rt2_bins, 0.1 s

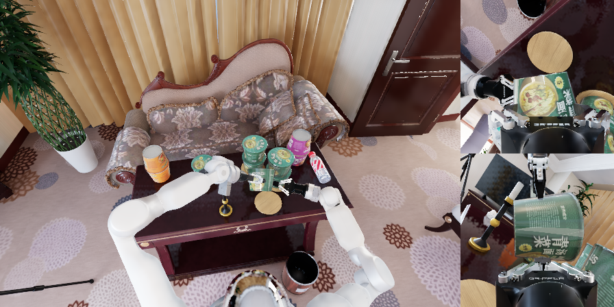R 623 -177 134, 40 92 -4, 75 -30 59, 0. L 597 -110 197, 33 -62 -71, 56 73 -38, 96. Camera -86 43 1111, 69 -3 -72, -8 -100 -3

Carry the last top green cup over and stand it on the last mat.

0 127 120 121 127 130 129 255 125 122 116 138 115 118 23
